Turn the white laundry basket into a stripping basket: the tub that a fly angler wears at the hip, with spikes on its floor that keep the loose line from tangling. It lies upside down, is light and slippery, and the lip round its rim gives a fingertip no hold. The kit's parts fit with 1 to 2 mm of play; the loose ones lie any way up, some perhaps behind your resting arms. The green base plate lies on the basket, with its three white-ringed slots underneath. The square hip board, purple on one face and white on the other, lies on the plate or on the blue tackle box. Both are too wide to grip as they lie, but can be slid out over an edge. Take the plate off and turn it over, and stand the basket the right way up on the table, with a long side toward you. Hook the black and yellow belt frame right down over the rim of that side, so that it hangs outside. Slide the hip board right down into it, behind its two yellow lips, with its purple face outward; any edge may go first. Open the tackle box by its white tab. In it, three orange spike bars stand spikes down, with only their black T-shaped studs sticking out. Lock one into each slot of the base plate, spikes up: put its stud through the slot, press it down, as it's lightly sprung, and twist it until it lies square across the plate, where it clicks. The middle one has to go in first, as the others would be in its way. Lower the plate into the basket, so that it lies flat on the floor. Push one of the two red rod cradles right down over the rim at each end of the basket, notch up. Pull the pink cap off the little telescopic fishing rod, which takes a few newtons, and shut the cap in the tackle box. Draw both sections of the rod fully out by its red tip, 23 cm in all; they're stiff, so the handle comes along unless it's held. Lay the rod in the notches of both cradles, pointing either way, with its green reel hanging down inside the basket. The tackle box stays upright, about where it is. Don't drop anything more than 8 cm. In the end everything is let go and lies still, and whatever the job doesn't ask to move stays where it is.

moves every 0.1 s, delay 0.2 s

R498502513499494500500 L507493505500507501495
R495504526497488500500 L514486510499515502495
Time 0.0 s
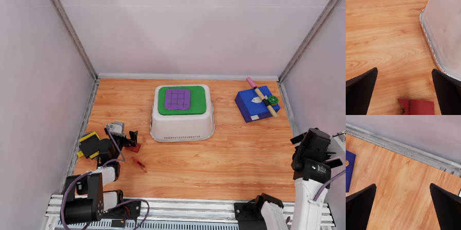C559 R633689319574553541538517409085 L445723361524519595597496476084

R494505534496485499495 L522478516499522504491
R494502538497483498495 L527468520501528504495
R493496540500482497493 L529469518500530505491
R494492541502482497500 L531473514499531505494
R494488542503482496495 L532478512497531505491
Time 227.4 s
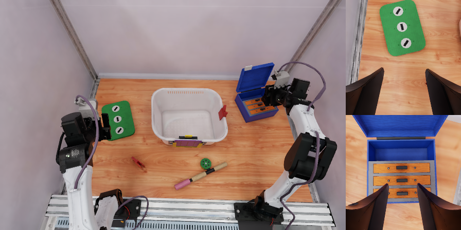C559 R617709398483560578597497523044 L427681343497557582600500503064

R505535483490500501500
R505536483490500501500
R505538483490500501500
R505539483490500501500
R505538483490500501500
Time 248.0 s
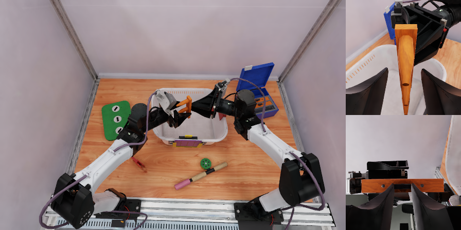C559 R519668359406502535502600500025 L514668357587498549549501413051

hold
L502501500500500500492
L503501500500500500492
L503501500500500500460
L503501500500500500460
L502501500500500500468
L502501501500499500480
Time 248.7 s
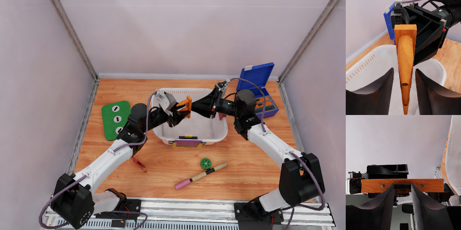C559 R519668360406502535502600500025 L514668356587498548548501412027

L501501502500499500480
L501501502500499500480
L501501502
L501501502
R500500500500500500520 L501501502
R499500500500500500520 L501500502500499500488
R499500499500500500519 L501501502500499500488
L501500501500500500488
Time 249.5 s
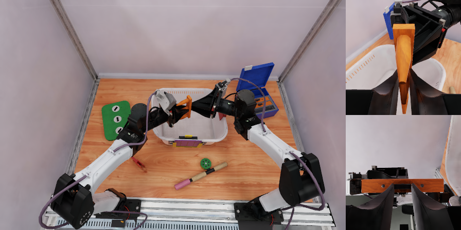C559 R519668360407502536502600500034 L514668357587498548548501413013

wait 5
R510500505 L491501496
R521500511 L480502491499499501490
R533505517502500496500 L474504492497497502490
R543510523504501492500 L471506493494496503490
R535508519504501491500 L479511495493498503490
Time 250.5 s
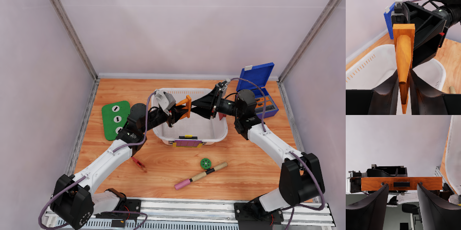C559 R520669360406502534502600500044 L512667356587498549549501413013

R529506514506500489500 L478522500486496505490
R525506510506499488500 L473525505482494507490
R528510511507499486500 L464524508478491508490
R532513513507500484500 L460518508478489508490
R534516514506501484500 L460519507477489507490
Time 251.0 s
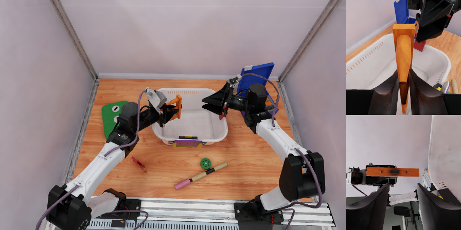C559 R532673366408510537512599504044 L502669358582507556557495418013

R531516511505501484500 L461525505475489508490
R530516509505500485500 L460530506474488508490
R529515508505500486500 L460534508472487508490
R532514510505500485500 L460539508472487509490
R534515511505501484500 L459540508472486509490
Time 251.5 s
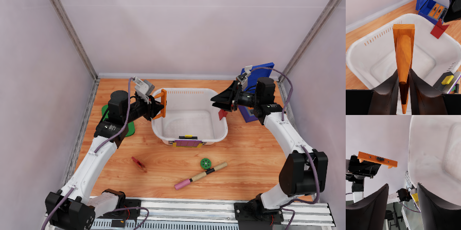C559 R543678371412523541529595510044 L487671363571527565570484430013

R535514512506502484500 L459539506473486509490
R535515511506502484500 L458538506474486509490
R533515509505501484500 L458537506474487509490
R532513510505501485500 L458538505475487509490
R533513510505501485500 L458539504475487510490
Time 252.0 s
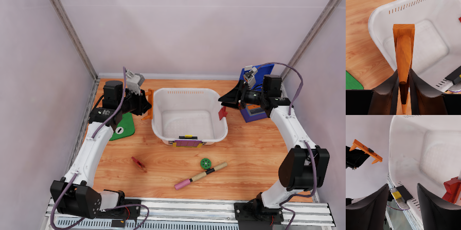C559 R554683376417535544545588515044 L473681369556552565583473450013

R534512510506502484500 L458540502475487510490
R536513511506502484500 L458539502475487510490
R537512511506502483500 L457539502475487510490
R537512511506502484500 L457540501475487509490
R535511510505502485500 L458540500475487509490
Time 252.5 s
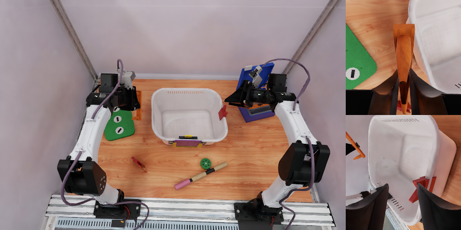C559 R563689380425545548559578520044 L459691375538573556592472473013

R526506506504501489500 L470531495480491507490
R526505507504501489500 L471530494480491506490
R528505508504501488500 L470530494479489506490
R524503507504501490500 L474524495483491505490
R527505508504501489500 L470531495481489505490
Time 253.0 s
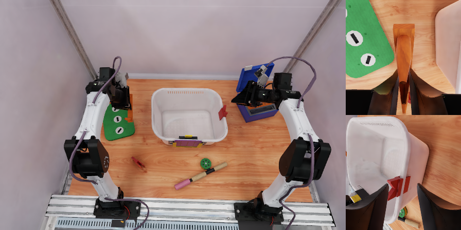C559 R573694383433553552571567522044 L447702379524587542597478491014

R531507509504502488500 L469535492478488506490
R528505508504502490500 L475527493482490504490
R529505509504502489500 L472531494480488505490
R529505509504501488500 L470533490478487505490
R526503508504501490500 L475526491481489505490
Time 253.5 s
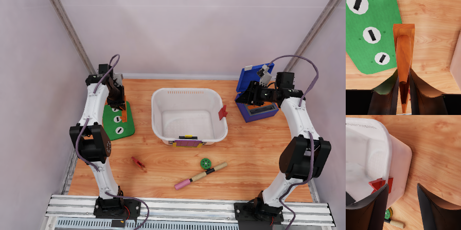C559 R580698386440558555578558524044 L437711384513595530599484505014

R526503508504501490500 L472531490480488505490
R527504507504502489500 L471534487477487506490
R524502507504501491500 L475526488480489505490
R529504509505502489500 L479529486482490504490
R533506512506502487500 L485530479483492502490
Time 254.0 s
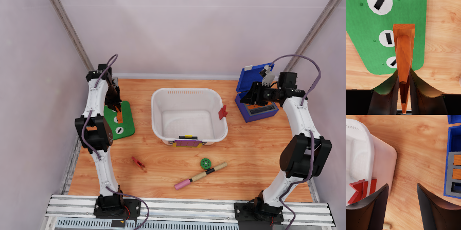C559 R586701388447562558584548525044 L428721388504599516598493519014

R539508515507502485500 L490527480487494501490
R541509517508502484500 L493528484490496501490
R539509517508502484500 L495522485492497500490
R538507516508502484500 L496518486493497500490
R538506516508502484500 L496512488494497500490
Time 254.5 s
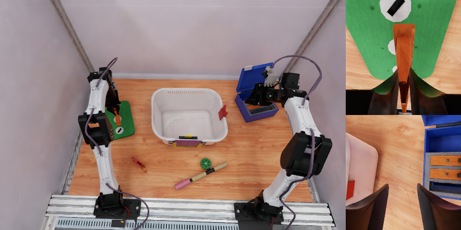C559 R595706391457566561590535526044 L424730387500600506597498525014

R539508515507502484500 L496509488494497500490
R542513516507502483500 L496509486493498500490
R542514516507503483500 L497509486493498500490
R537512512506503486500 L497509486493498499490
R532514509505502488500 L497509486493498499490
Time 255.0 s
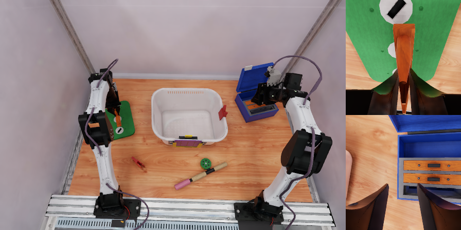C559 R605709396469567567595517526044 L424731387500600506597498525014

R526514508504502490500 L497509486493498499490
R524515507503501491500 L497509486493498499490
R520513505502501493500 L497509486493498499490
R517512503502501495500 L497509486493498499490
R514511502501501496500 L498508487494498499490
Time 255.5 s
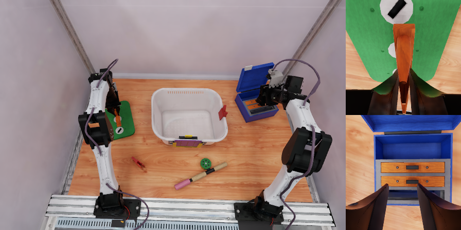C559 R613714399478567571597504525044 L424731387500600506597499526014

R513511501501501497500 L500506489495499500490
R512510501 L502502494
R512511500 L502499498
R511510500 L502498499
R511507500 L502498499
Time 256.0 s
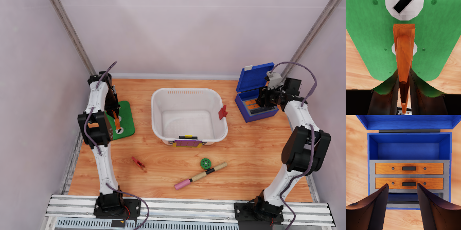C559 R614717399480567572597502526044 L423734384500600501596499527014

R511505500 L502498499
R511503500 L502498499
R511503499 L502498499
R511504499 L502498499
R511504498 L502498500
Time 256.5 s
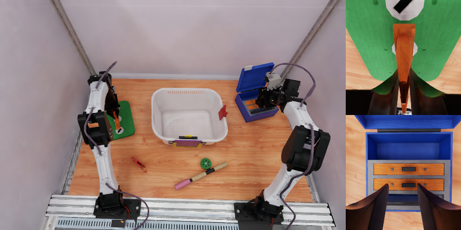C559 R614719400480567572597501526044 L423734384500600501596500528014

R511504498 L502498500
R511504498 L502498500
R510504499 L502498500
R510504499 L502498500
R509504499 L502499500
R508502499 L502498500
R507502499 L502498500
R506501499 L502498500
R504501499 L502498500
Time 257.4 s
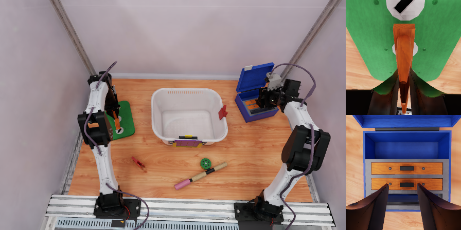C559 R615719400481567572597501525044 L423734384500600501596500528014

R504501499 L502498500
R504501499 L502498500
R504501499 L502498500
R503501499 L502498500
R503501500 L502498500
R502501500 L502498500
L502498500
L502498500
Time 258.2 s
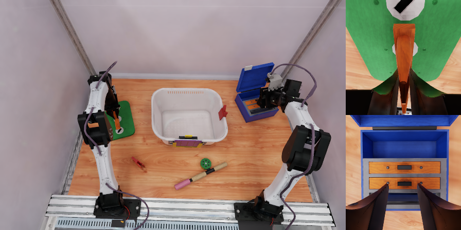C559 R616719400481567572597500525044 L423734384500600501596500528014

L502498500
L502498500
L501499503
L500500505
L499501508
L497500510502500500490
L497499511
L496498510
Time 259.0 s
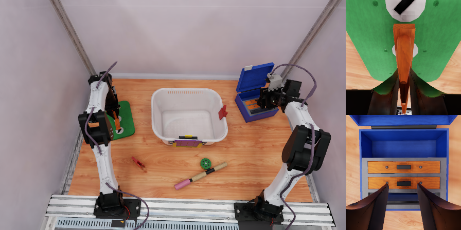C559 R616720400481567572597500525044 L423735385500600499596500528014

L496500510
L497503507
L498505504
L498505504
L498507503
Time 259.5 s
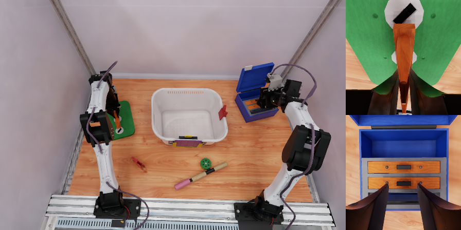C559 R616720400481567572597500525044 L422736387500600500596500528014

L498509503
L498509505
L498509505
L498508506503500500490
L500500500500500500490
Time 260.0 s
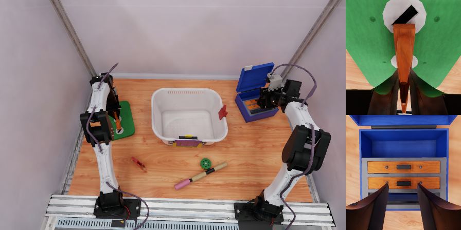C559 R616720400481567572597500525044 L422739386500600498596500528014

L500500500
L500499500
L500498501
L500497501
L500496501
L500496502
L500502501
L500508499502500500490
L500508499
L500512497502501500490
L500516497501503500490
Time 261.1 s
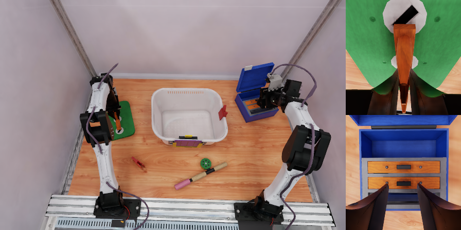C559 R616720400481567572597500525044 L422739386500600499596500528014

L500518496501504500490
L500519496500504500490
L501519496498512500490
L501519496497520500490
L501519495497528501490
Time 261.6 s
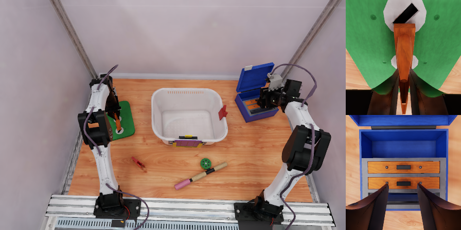C559 R616720400481567572597500525044 L422739386499600504596499528014

L499519495497532501490
L499519495497534501490
L498518495496536502490
L498518495496536502490
L498517495496536502490
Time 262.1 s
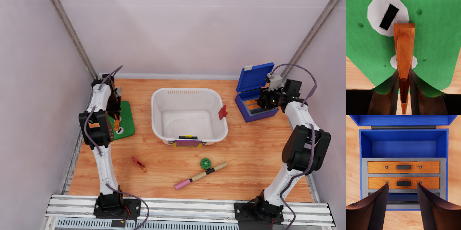C559 R616720400481567572597500525044 L423739386500600505600500502014

L498517494496536502490
L498516494496536502490
L498515495496536502490
L498515495495536502490
L498515495495536502490
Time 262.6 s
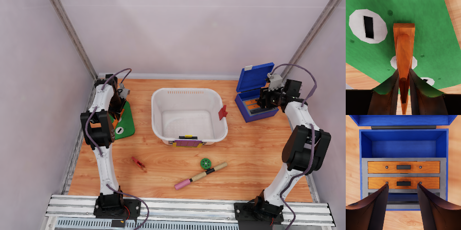C559 R616720400481567572597500525044 L423739386500600506594502466014

L498514494496535502490
L498513494496535502490
L498513494496535502490
L498512494495535502490
L498512494495535502490
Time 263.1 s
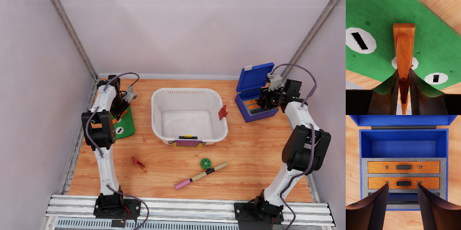C559 R616720400481567572597500525044 L423739387500600506575504434014

L498511494495535502490
L498511494496536502490
L498510494496535502490
L499510494496533501490
L499510495496525501490
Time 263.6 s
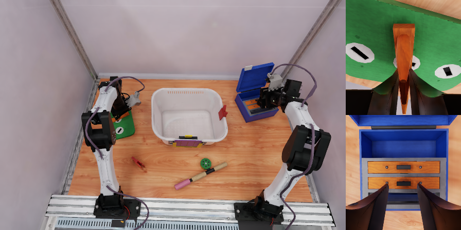C559 R616720400481567572597500525044 L423739387500600505547505412014

L499510495496517501490
L499510494496511501490
L499510494496508500490
L499510494497506500490
L499509494497506500490
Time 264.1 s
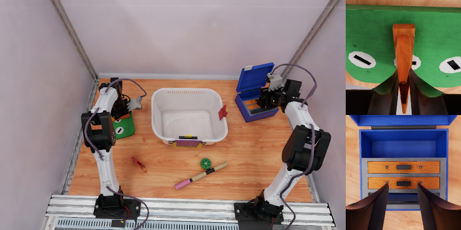C559 R616720400481567572597500525044 L423739387500600504528504404014

L498510494497505500490
L498509494497505501490
L498509494497505501490
L499509493497498500490
L500509493497492499490
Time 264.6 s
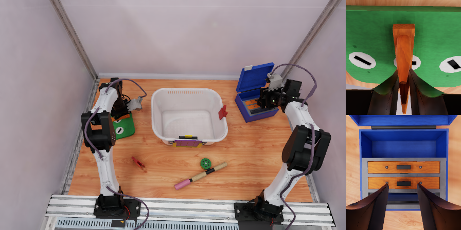C559 R616720400481567572597500525044 L423739387500600504527504404014

L502509492497485498490
L502508492497480498490
L503508493497478497490
L504508493497477497490
L503508494497489497490
L503508494496501498490
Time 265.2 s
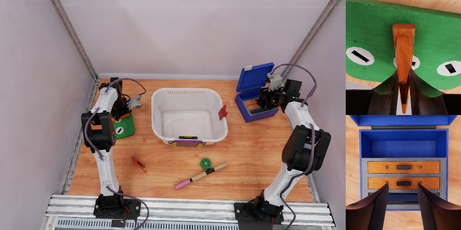C559 R616720400481567572597500525044 L423739386499600506542506409014

L503508494496512498490
L503508494496519498490
L503508494496523498490
L503508493496525499490
L503508493497519498490
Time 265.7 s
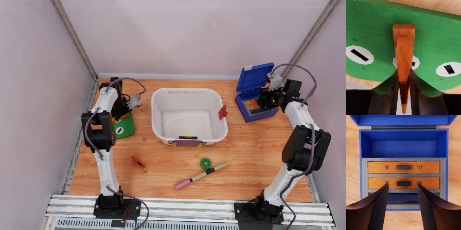C559 R616720400481567572597500525044 L423739386499600505541505409014

L503508493497513498490
L503508494497509498490
L503508494497506498490
L503508494497505498490
L503508494497505498490
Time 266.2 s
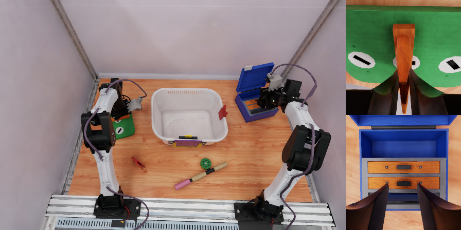C559 R616720400481567572597500525044 L423739386500600505527505404014

L503508494497505498490
L503508494497505498490
L504508492497498498490
L504508491497491498490
L504508490497485497490
L505508489497479497490
L506508488496477497490
L506508486496476497490
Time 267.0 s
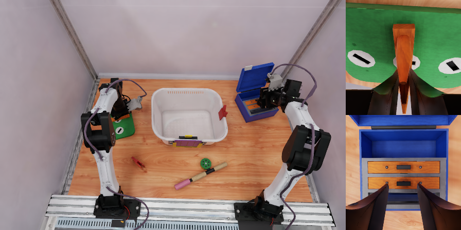C559 R616720400481567572597500525044 L423739386499600506533506406014

L506508486495488497490
L505508488495501497490
L505508488494511497490
L505508487494518498490
L506508487494522498490
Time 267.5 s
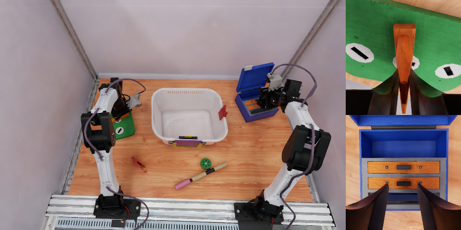C559 R616720400481567572597500525044 L423739386498600507546507412014

L505508487494524498490
L505508488494519498490
L505508488494514498490
L505508488494509498490
L505508488494507498490
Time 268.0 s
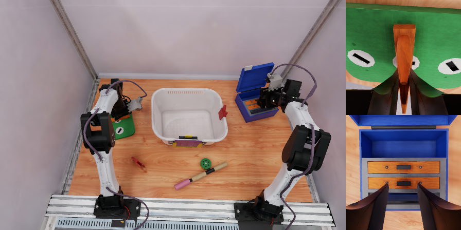C559 R616720400481567572597500525044 L423739386499600507530507405014

L505508488494506498490
L505508488494505498490
L505508488494505498490
L505508488494505498490
L505508488494505498490
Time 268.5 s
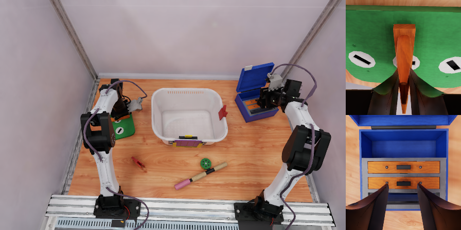C559 R616720400481567572597500525044 L423739386499600507527507404014

L505508488494505498490
L505508488494505498490
L505508487494504497490
L505508488495504498490
L505508487494504498490
L506508486495498497490
L506507485495491497490
L507507484495484497490
L507507483495479496490
L508506482495477496490
L508506481494476496490
L508506480494487496490
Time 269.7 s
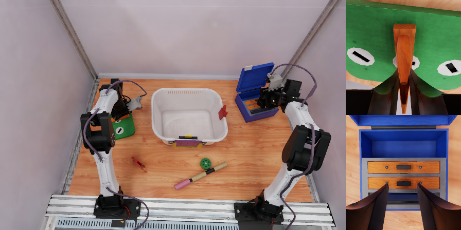C559 R616720400481567572597500525044 L423739386498600508537508408014

L508506481493499497490
L508506482493510497490
L507506482493516497490
L507506482493521498490
L507506483492523498490
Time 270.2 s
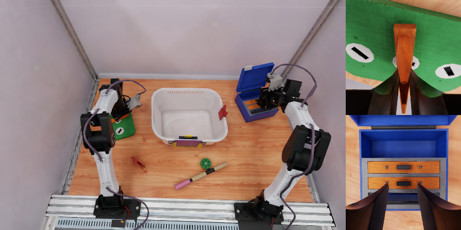C559 R616720400481567572597500525044 L423739385497600509545509411014

L507506483492518498490
L506506484492513497490
L506506484493508497490
L506506484493507497490
L507506484493506497490
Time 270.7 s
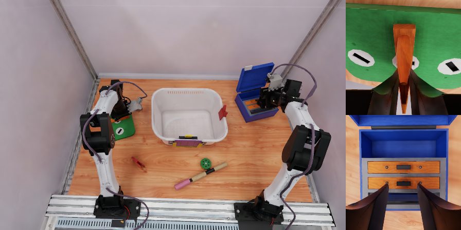C559 R616720400481567572597500525044 L423739385498600508531509405014

L507506484493505497490
L507506484493505497490
L507506484493505497490
L506500487493504497490
L505494489493503497490
L503488492494502497490
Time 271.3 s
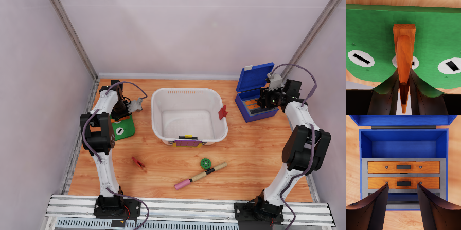C559 R616720400481567572597500525044 L423739385498600508530508405014

L502482498496501497490
L501477505499498497490
L500473506501496498490
L501479494501489497490
L502486481500482497490
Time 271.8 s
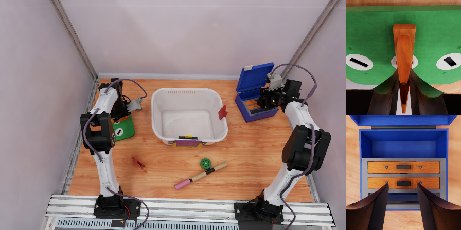C559 R616720400481567572597500525044 L423736383498600502530502405014

L504491471500476497490
L504488468502473497490
L505480472506471498490
L504476478509471499490
L504478480510471499490
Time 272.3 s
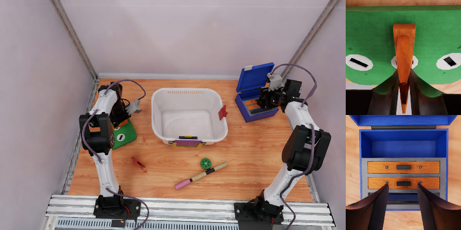C559 R616720400481567572597500525044 L424737372499600493549494413014

L504483479509471499490
L505487478508471499490
L504489480508472499490
L504489489509478499490
L502494498509485499490
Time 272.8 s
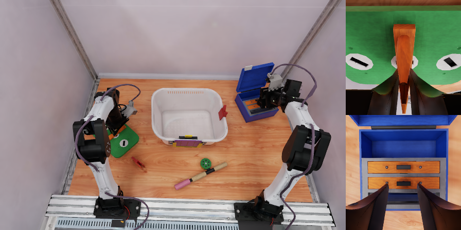C559 R616720400481567572597500525044 L424735360499600494575497434014

L502499505509490499490
L501502507508494499490
L501502507507496499490
L501500509507497499490
L500500509507498499490
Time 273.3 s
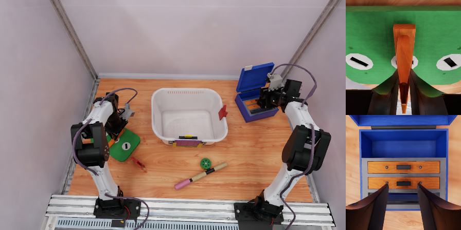C559 R616720400481567572597500525044 L425738355499600496585499447014

L500499508506499499490
L500500508506499499490
L500503507505499499490
L500505507505499499490
L501504508505500499490
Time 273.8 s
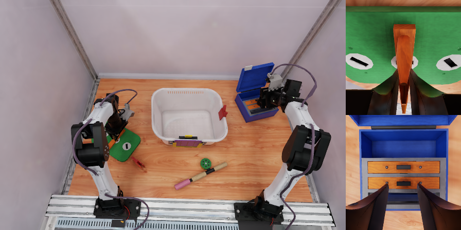C559 R616720400481567572597500525044 L425739356499600497585500448014

L501503508505500499490
L501503508505500499490
L501503508505500499490
L501503508505500499490
L501503508505500499490
L501503508505500499490
L501503508505500499490
R501503499 L501503508505500499490
R501506499 L501503508505500499490
R501508499 L501503508505500499490
R501510499 L501503508505500499490
R501513499 L501503508505500499490
R501515498 L501503508505500499490
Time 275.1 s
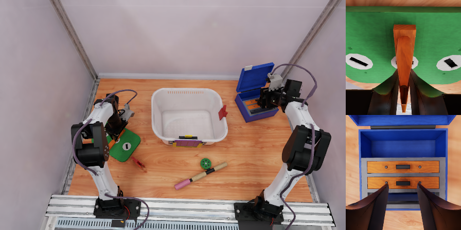C559 R616720400482567572597500525044 L425739356499600497585500448014

R500519497 L501503508505500499490
R500521497 L501503508505500499490
R499520498 L501503508505500499490
R499519497 L501503508505500499490
R499518496 L501503508505500499490
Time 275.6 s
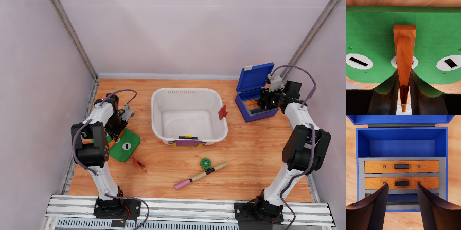C559 R617722400482567572597500524044 L425739356499600497585500448014

R499517496 L501503508505500499490
R499517495 L501503508505500499490
R499517495 L501503508505500499490
R498517494 L501503508505500499490
R498516494 L501503508505500499490
